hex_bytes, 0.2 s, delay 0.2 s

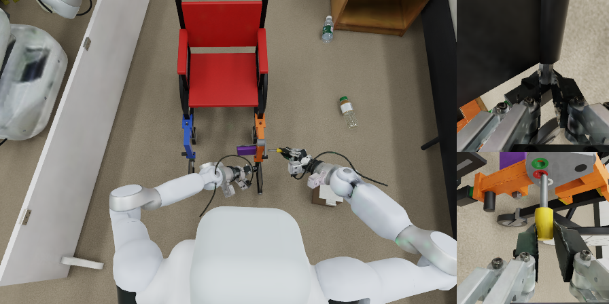R 218 1170 441, -63 51 59, -2 -77 63, 16. L 135 1352 419, 71 63 32, -63 77 -12, 12. Camera 1440, 0 94 35, 100 0 0

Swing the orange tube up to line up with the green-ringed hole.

7F8817807800800800FFF8CE7E57967AD8B8726FFF
